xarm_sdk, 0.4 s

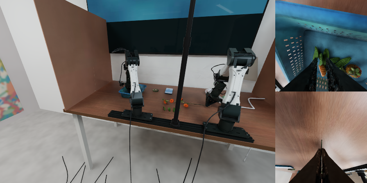R 302 -245 21, -4 31 -95, -99 -11 1, 1. L 343 425 45, -13 -3 -99, 99 11 -14, 23. Camera -597 77 459, 89 25 -38, 27 -96 0
right.set_servo_cartesian([301.7, -244.5, 21.3, 179.7, 18.4, -83.5])
right.set_gripper_position(5)
left.set_servo_cartesian([342.7, 424.6, 44.6, -172.2, 0.8, 96.2])
left.set_gripper_position(211)

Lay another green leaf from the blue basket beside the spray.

right.set_servo_cartesian([301.7, -244.6, 21.1, 179.6, 18.4, -83.6])
right.set_gripper_position(4)
left.set_servo_cartesian([337.6, 423.4, 32.1, -171.2, 0.7, 96.2])
left.set_gripper_position(206)
